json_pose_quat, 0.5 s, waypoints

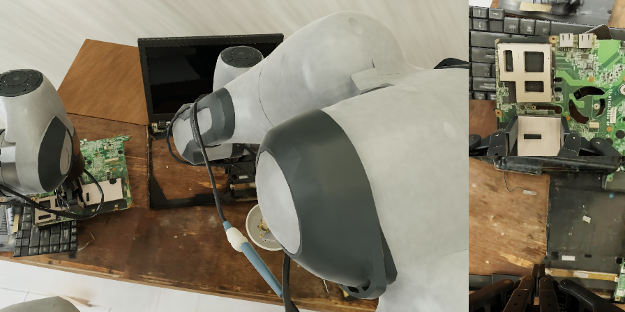R 484 -11 61, -1 0 -100, 30 -95 0, 4. L 357 297 78, 0 1 -100, 93 36 1, 53. Camera 4 -22 845, 55 0 -83, 11 -99 8
{"right": {"position": [0.484, -0.011, 0.061], "rotation": [0.002, -0.988, -0.153, 0.003], "gripper": 0.004}, "left": {"position": [0.357, 0.297, 0.078], "rotation": [0.001, -0.566, -0.824, -0.006], "gripper": 0.053}}

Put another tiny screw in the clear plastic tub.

{"right": {"position": [0.377, -0.121, 0.062], "rotation": [0.002, -0.969, -0.248, 0.000], "gripper": 0.000}, "left": {"rotation": [0.002, -0.566, -0.824, -0.006], "gripper": 0.013}}
